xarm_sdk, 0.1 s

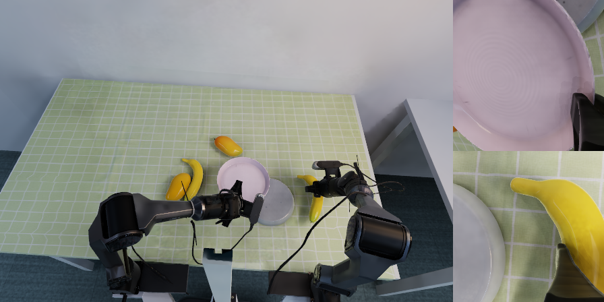R 305 -316 57, 34 12 -93, 13 -99 -8, 33. L 224 -20 90, 41 -10 -91, -87 26 -42, 4. Camera -120 0 952, 53 2 -85, 6 -100 2
right.set_servo_cartesian([305.2, -316.5, 56.9, -175.3, -20.8, 5.6])
right.set_gripper_position(278)
left.set_servo_cartesian([223.7, -20.2, 90.1, -155.3, 1.0, -106.3])
left.set_gripper_position(32)

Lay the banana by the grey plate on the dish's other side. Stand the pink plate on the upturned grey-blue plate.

right.set_servo_cartesian([300.9, -335.0, 34.2, -176.5, -20.2, 5.9])
right.set_gripper_position(0)
left.set_servo_cartesian([208.1, -58.7, 86.5, -154.9, 1.5, -108.3])
left.set_gripper_position(0)
